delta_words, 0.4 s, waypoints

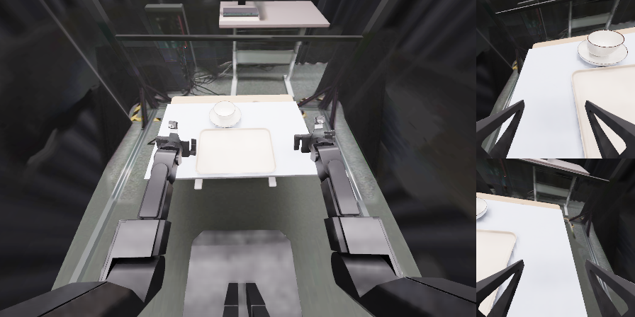R 299 493 399, 9 49 87, 98 -17 0, 99. L -241 516 388, -8 53 84, 99 15 1, 99. Base. Camera 630, 1 87 50, 100 -1 0

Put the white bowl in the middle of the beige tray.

L right 0 B520500500
